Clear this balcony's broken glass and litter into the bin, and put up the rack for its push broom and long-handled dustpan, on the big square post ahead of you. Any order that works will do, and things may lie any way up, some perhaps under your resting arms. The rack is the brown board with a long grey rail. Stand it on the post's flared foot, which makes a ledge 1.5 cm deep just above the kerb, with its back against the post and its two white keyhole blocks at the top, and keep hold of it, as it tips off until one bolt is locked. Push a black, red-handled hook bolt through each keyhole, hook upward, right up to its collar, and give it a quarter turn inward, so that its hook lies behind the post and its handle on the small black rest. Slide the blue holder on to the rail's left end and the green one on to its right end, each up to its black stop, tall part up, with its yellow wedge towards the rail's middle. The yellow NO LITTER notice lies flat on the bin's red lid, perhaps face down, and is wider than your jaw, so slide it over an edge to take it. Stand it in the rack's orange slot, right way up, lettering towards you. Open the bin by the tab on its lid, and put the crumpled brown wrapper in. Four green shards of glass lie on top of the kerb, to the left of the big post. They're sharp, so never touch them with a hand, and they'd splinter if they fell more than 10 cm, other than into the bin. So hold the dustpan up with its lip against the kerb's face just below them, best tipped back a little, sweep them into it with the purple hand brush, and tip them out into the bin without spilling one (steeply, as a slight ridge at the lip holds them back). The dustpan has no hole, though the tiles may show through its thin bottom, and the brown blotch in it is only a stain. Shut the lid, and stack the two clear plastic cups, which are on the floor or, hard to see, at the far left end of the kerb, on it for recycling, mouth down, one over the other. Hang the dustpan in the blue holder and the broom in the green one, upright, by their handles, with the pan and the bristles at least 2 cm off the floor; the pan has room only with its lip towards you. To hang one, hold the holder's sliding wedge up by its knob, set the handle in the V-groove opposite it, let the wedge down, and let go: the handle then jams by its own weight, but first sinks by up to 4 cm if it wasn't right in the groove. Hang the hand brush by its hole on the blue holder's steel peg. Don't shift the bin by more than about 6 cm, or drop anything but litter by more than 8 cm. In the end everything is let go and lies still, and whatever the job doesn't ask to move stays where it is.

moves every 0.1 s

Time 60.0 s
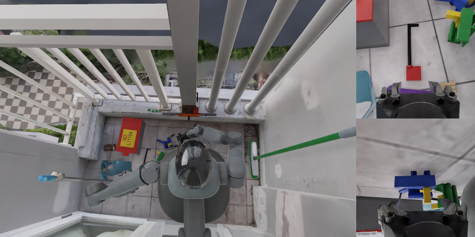C575 R453942316417551479524499403084e575845296 L396946259501593536598507480058e369788219

R497504496e494495508
R499503497e497495508
R501503498
hold
hold
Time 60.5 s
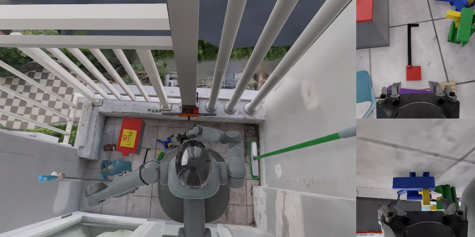C575 R453944315417552478525500403084e573844298 L396946259501593536598507480058e369789218

hold
L499510503
L498519507500500499500
L496514506
L495512505
L498514504
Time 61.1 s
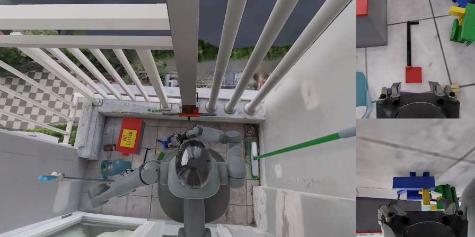C575 R453943315417551478525500403084e573844298 L396952261502593536598505480058e371794216

L497510504
L497508504
L498509503
L499509504
L498505502
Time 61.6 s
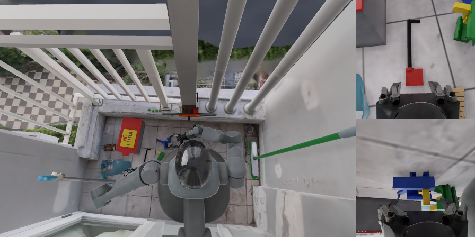C575 R453943315417551478525500403084e573844298 L396956263502593536598506480058e373799215

L498505502
L498507502
L499507503
L499506502
L498504502500500500460
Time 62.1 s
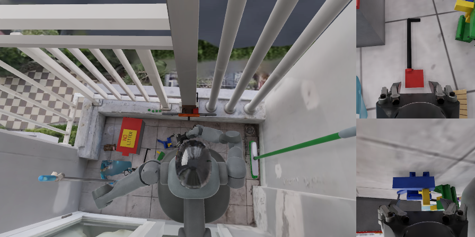C575 R453943315417551478525500403084e573844298 L396959264502593536598506480053e374802215

L498502500500500500460
L498501500500500500460
L498501500500500500462
L498500500500500500462
L498500500500500500462
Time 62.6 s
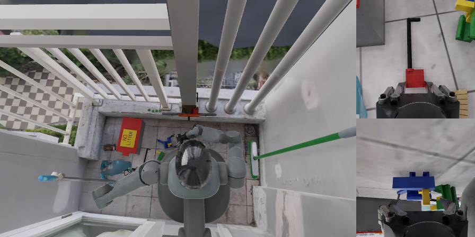C575 R453943315417551478525500403084e573844298 L396959264502593536598505480039e374801215

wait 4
L499487500
L499473500
L505465506501499498490
L510465510502499497490
L522466520506496492490
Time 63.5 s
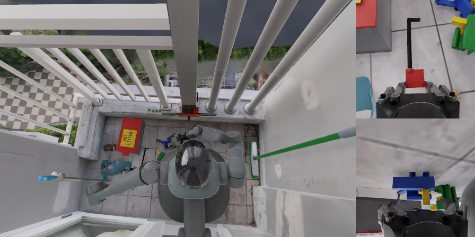C575 R453944315417551478525500403084e573844298 L397946265504593537599503483039e369790219

L533468529509492486490
L538469534509492484490
L538469535509493484490
L534474531508495486490e504497490
L529480524506497488490e505501488
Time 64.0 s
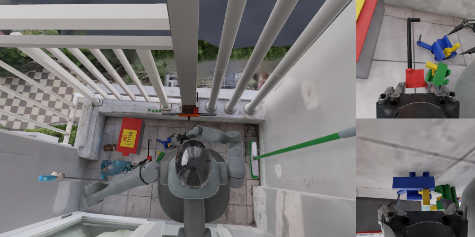C575 R453944315417551478525500403084e573844298 L414931280522583551597478494039e369785219

L526482522506496489490
L518487516504498493490
L519487516504499492490
L524484520505498490490
L527482524506498489490
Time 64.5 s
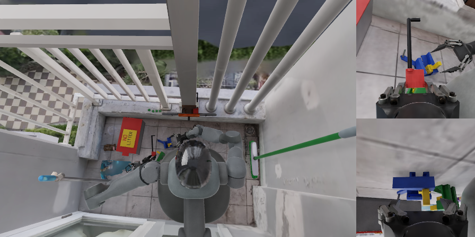C575 R453944315417551478525500403084e573844298 L425924288533574558592462495039e370787216

L520487516504499492490
L524482519505499489490
L535474525507500484490
L538469528508501482490
L536469526507502482490
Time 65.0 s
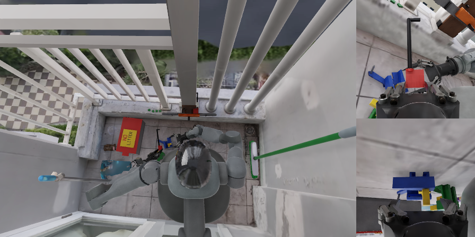C575 R453944315417551478525500403084e573844298 L441912299551557564579440490039e371791215

L533470522506504482490
L531470520505505482490
L528471519504506482490e504517501
L527471519503507482490e505520503
L523474519502507483490
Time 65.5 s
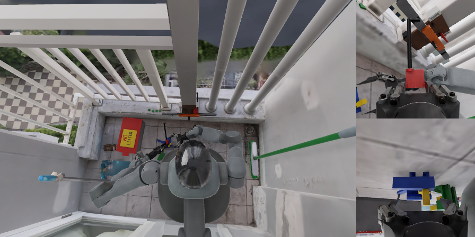C575 R453944315417551478525500403084e573844298 L457896308574532560553418478039e372799218

L521475519501508483490
L520476518499509484490
L520476519498510484490
L522475518495510485490
L522476518493509485490
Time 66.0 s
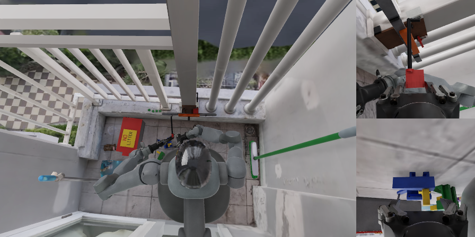C575 R453944315417551478525500403084e573844298 L469883317589510545522405478039e373810226

L525475516491508486490
L526476518489507487490
L521482515491505491490
L514489513494502495490
L510494508495501497490e497500514
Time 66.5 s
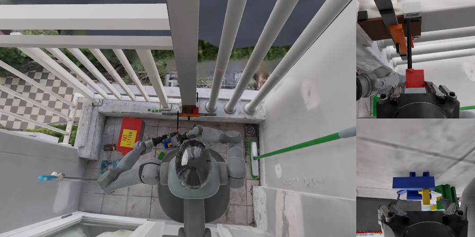C575 R453944315417551478525500403084e573844298 L478875323593502536505400492039e375817233

L509494506496501497490e495497516
L507496504497502498490
L507496504498501498490
L506496506498500498490
L506496505497501498490e495496515
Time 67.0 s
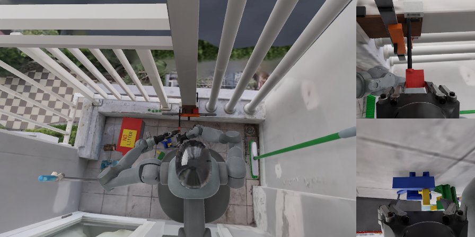C575 R453944315417551478525499403084e573844298 L481873326594500535501400499039e374817238

L505496505498501498490e493493518
L503499502
L502500499
hold
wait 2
L501500503
